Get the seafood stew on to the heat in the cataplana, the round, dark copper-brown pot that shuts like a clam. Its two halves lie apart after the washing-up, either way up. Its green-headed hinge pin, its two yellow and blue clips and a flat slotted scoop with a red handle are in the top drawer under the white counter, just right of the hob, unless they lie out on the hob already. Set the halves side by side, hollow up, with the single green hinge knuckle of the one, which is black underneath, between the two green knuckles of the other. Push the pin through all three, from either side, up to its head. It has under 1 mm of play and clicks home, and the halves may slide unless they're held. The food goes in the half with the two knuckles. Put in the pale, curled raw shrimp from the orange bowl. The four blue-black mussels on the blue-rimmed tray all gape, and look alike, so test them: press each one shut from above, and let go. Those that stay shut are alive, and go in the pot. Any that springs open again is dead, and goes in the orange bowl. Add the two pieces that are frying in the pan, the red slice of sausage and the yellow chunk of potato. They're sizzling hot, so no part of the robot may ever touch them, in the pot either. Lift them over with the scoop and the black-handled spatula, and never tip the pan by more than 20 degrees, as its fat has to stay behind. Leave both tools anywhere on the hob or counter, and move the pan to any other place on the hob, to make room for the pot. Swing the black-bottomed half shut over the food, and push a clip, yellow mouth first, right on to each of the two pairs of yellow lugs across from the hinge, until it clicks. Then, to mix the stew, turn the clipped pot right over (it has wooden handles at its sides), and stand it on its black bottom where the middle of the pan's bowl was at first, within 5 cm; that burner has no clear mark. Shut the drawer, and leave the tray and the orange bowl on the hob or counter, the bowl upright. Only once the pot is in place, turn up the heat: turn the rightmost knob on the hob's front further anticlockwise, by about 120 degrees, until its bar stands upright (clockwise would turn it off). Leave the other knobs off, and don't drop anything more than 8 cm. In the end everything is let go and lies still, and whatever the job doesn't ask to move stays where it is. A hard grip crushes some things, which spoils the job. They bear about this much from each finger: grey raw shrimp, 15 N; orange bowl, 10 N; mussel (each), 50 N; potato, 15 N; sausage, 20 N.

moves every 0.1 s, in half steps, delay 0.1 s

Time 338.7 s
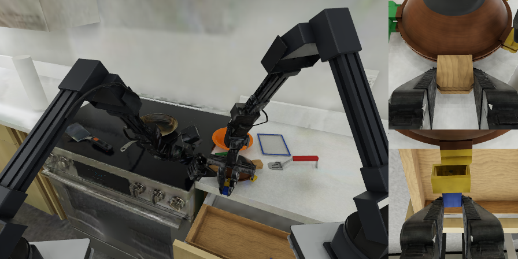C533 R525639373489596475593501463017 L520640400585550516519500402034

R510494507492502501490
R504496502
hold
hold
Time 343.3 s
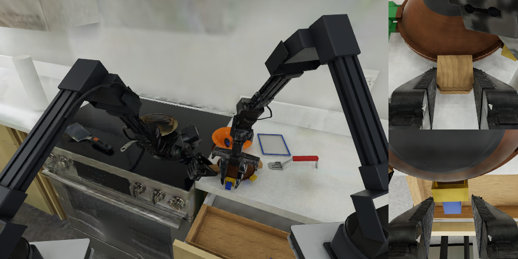C533 R529639382487595473592502461038 L520639400585550516518500402034

R491498487
R489498487 L496500506
R495458488 L498500504
R503418490502498500500 L496500506
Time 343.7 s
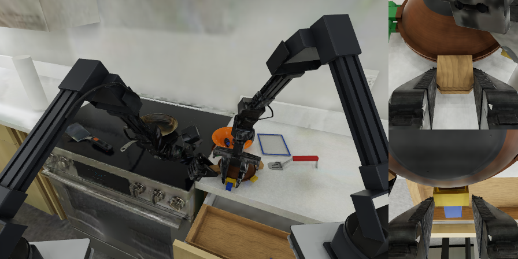C533 R529638381487595472592501461038 L520639400585550516518500402034

R522432472509502493500 L496502504
R536468450513508485500 L496502504
R536496444511506483500 L496500504
R534512442519504483500 L496500504
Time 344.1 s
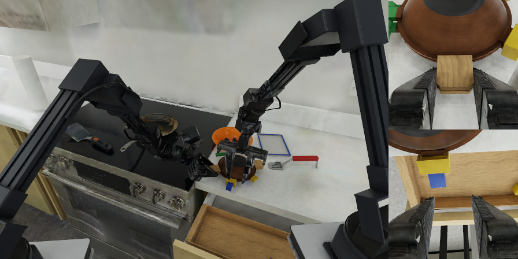C533 R534630375493597478591497458038 L520639400585550516518500402034

R537520438525504482500 L496500504
R530520446523504486500 L496502502
R532524446519502491500 L496500504
R536528440517504493500
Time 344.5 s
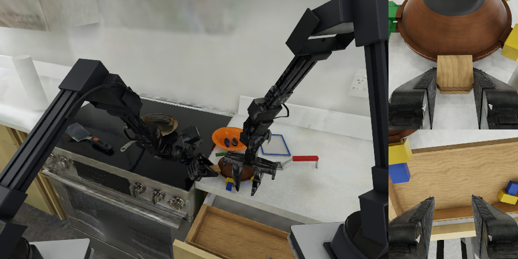C533 R539633367501600492589495454038 L520639400585550516518500402034

R541532431514506495500 L498500504
R528522448508502497500
R526526448506504500500 L496500502
R531532438504510502500 L498502502
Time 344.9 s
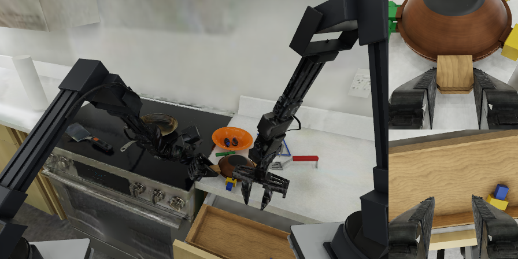C533 R545638358502600500586499449038 L520639400585550516518500402034

R535536430502512504500
R539542427496516504500
R539542431492520503500
R537538436490522503500
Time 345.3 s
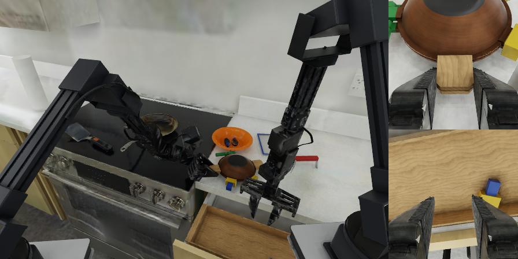C533 R550644349498600502581502441038 L520639400585550516518500402034

R532530444488518505500
R525522454490510503500
R521520455490508503500
R519518455490512503500
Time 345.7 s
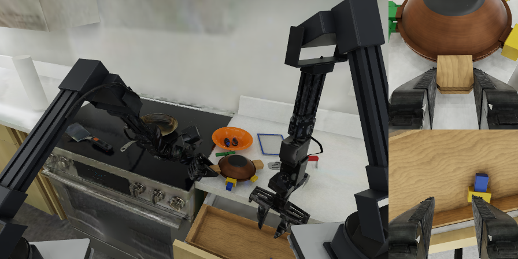C533 R552648344494600499576504435038 L520639400585550516518500402034

R519516459488514501500
R519514461488512501500
R519514459490512501500
R517514461490512501500
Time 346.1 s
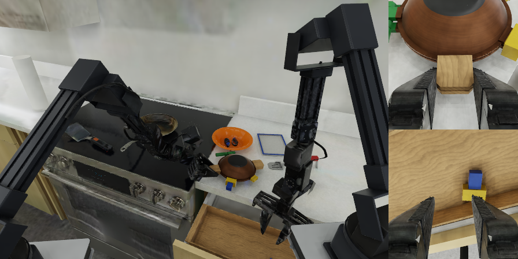C533 R553650342492600498572504431038 L520639400585550516518500402034

R517512461490512501500
R515510463490510501500
R512506467492506499500
R510504471492504497500
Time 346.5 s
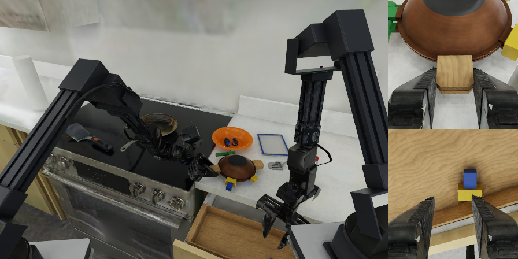C533 R554651341490599497568505427038 L520639400585550516518500402034

R510502473492502497500
R510502473492502497500
R508502473492500497500
R507502480494502500500
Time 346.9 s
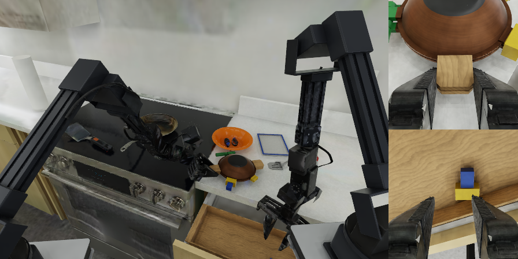C533 R555652339490599495568503427038 L520639400585550516518500402034

R505500486
R503500492
R502500496
hold
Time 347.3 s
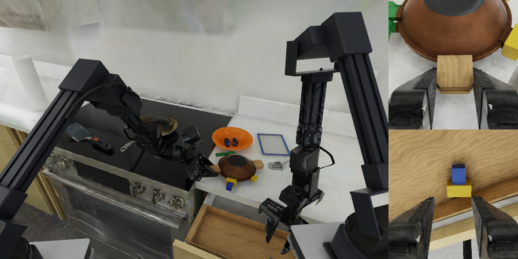C533 R556652337491599493568502427038 L520639400585550516518500402034

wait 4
R494528496500498500500
R491552491498496500500
R488560497500494500500
R488540503502494500500
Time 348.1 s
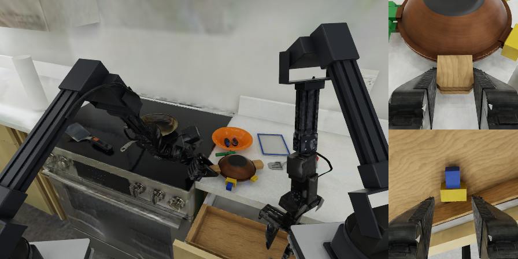C533 R555658335491599491568500427038 L520639400585550516518500402034

R492534505
R494532506
R493532508
R493528508
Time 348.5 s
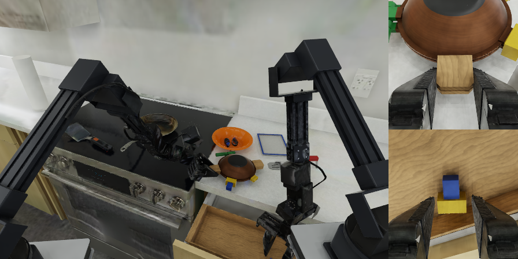C533 R555664334491599491568500427038 L520639400585550516518500402034

R491524507
R494520506
R493520508
R493520508502498502500
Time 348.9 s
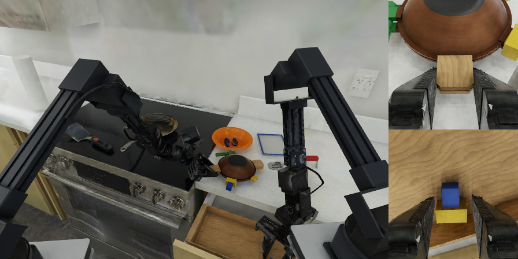C533 R555667334491599491568500427038 L520639400585550516518500402034

R493518508
R493512510
R495506508
R495504510
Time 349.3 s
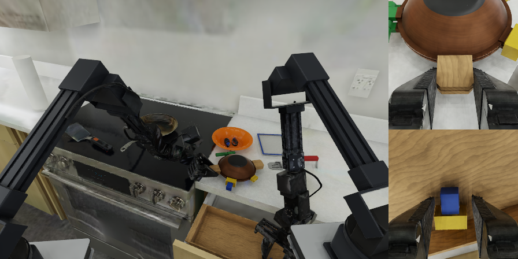C533 R555669334491599491568500427038 L520639400585550516518500402034

R495502510
R495502508
R496502506
R496502506
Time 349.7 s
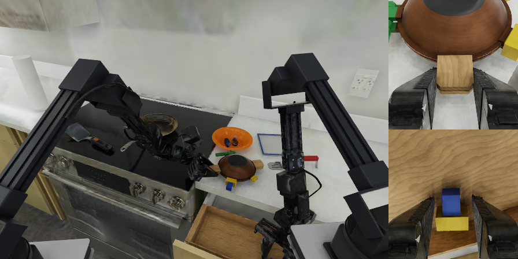C533 R555669334490599491568500427038 L520639400585550516518500402034

R498502504
R498502504
hold
R498500504
R498500504
hold
R498502504
R498502504
hold
R498500504
R498500504
hold
R498500502502498500462
R498500504502498500462
R498500504502498500476
R498500502500498500484
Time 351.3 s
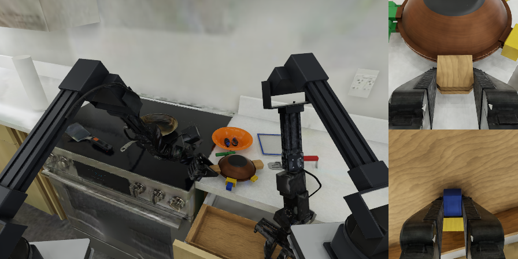C533 R555669334491599492568500427018 L520639400585550516518500402034

R498500502500498500484
R498500502500498500484
R498466502
R498430500
R497408512
R499404516498502500490
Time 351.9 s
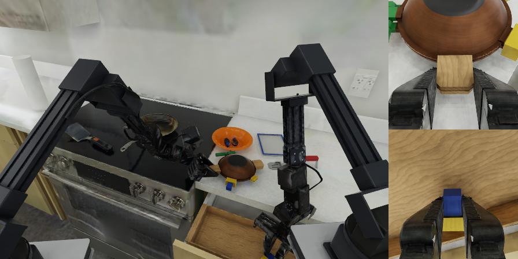C533 R553661337490599493568502427017 L520639400585550516518500402034

R502424522500514494490
R510446523505524490490
R513458521505532490490
R512460523505538490490
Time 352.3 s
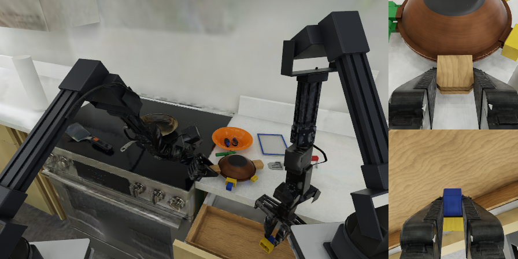C533 R554651342493600496559501419017 L520639400585550516518500402034

R514460525505542492490
R514462531505544492490
R516466531504544494490
R516468533504544494490
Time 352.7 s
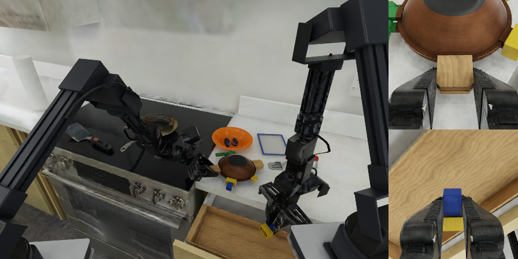C533 R555644348497600501536502407017 L520639400585550516518500402034

R515472537504548496490
R513474539504548496490
R513476541502548498490
R515478543502548498490
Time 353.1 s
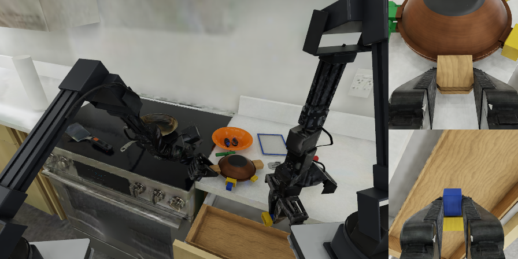C533 R557640354500600503506503400017 L520639400585550516518500402034

R515478545502550500490
R515480543502550500490
R513480543502550500490
R513482543500548500490
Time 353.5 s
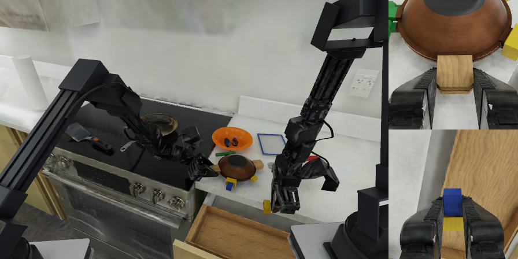C533 R559637361501600503476504403017 L520639400585550516518500402034

R513484541500546502490
R513484543500548502490
R514486549500550504490
R516490553500548504490
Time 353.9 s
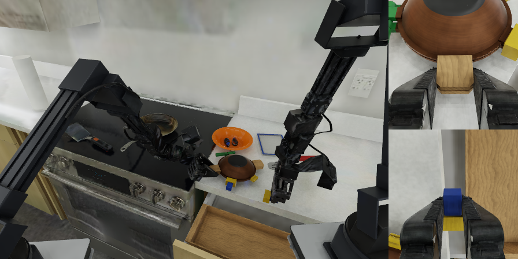C533 R560635368500600503450502413017 L520639400585550516518500402034

R516496553498548504490
R515504547494548504490
R503512536494534502490
R498514530496520502490
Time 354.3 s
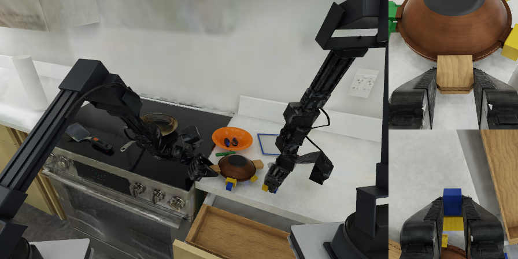C533 R561636375499600501432500427017 L520639400585550516518500402034

R496514524498510502490
R494512522498506500490
R495510518
R495508514498504500490
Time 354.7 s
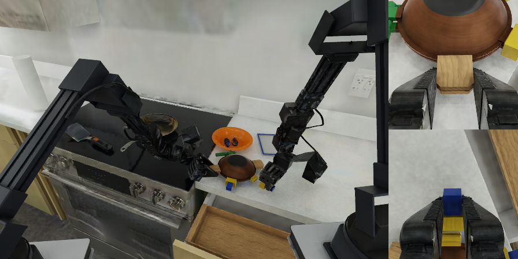C533 R560638379498600500428499431018 L520639400585550516518500402034

R493506516
R493508516500504500490
R495506514
R495504508
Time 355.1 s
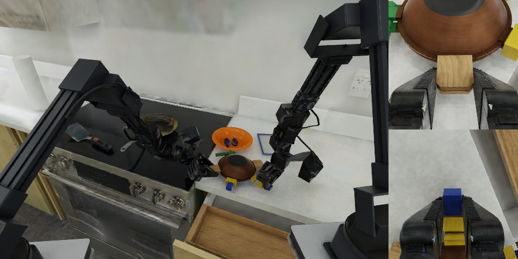C533 R559640381498600499427498432018 L520639400585550516518500402034

R500500504
R500498506
hold
hold
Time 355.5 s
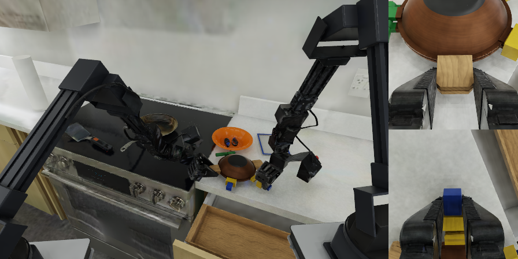C533 R559640381498600500427499432018 L520639400585550516518500402034

hold
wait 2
R498500502
R496500502502502502490
R492500501
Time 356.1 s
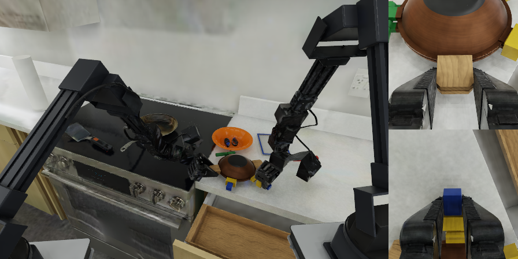C533 R559640382498600500426498433018 L520639400585550516518500402034

R490498503
R492498501
R496500500
hold
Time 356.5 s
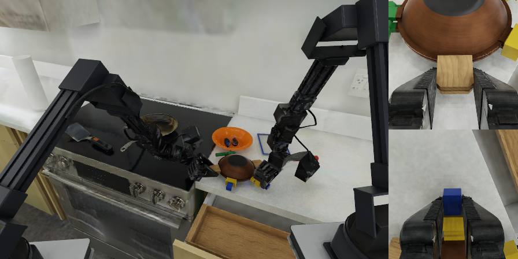C533 R558640382498600500426498433018 L520639400585550516518500402034

hold
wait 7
R496498504498498498490
R494496506498496494490
R491500509498498494490
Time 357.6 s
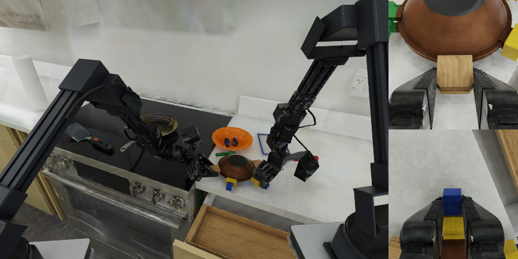C533 R557640382499600500427499432018 L520639400585550516518500402034

R493504508
R495502510
R495502510
R493502510
